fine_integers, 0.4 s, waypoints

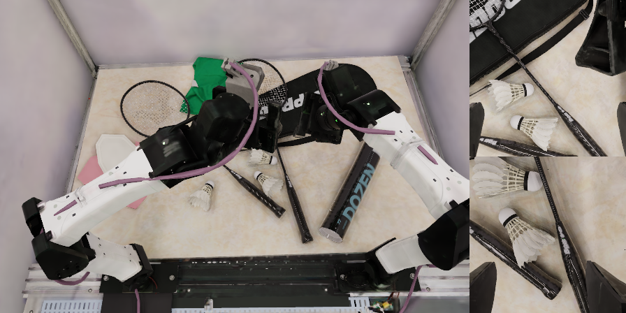R 308 -136 218, 52 20 -83, -10 -95 -29, 54. L 257 -7 355, 78 -49 -38, -46 -87 17, 86. Camera -158 20 953, 48 3 -88, 0 -100 -4
30829,-13588,21819,-27694,2538,-7582,5383,25725,-749,35498,22845,-4353,14469,8557

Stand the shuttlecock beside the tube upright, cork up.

26602,245,13190,-28822,5249,-968,5320,25749,13998,42410,21578,-4301,18284,8654
